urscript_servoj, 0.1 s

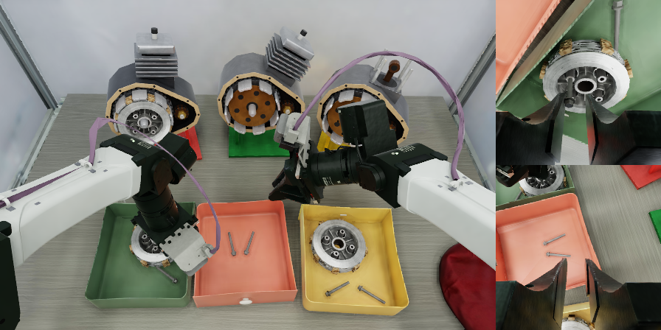R joints 20 97 72 -19 -48 -36, 359 -49 171, 18 86 -47, 98 -21 0, 18. L joints -27 106 79 -65 5 109, 315 168 69, -7 -8 -99, -71 70 0, 22. Camera 4 0 709, 60 1 -80, 2 -100 0
servoj([0.3492, 1.6924, 1.2557, -0.3350, -0.8448, -0.6320]) # right
rq_move(205) # right
servoj([-0.4712, 1.8434, 1.3711, -1.1261, 0.0927, 1.8966]) # left
rq_move(194) # left

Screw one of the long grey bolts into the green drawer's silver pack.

servoj([-0.4636, 1.8351, 1.4017, -1.1730, 0.1079, 1.9000]) # left
rq_move(192) # left
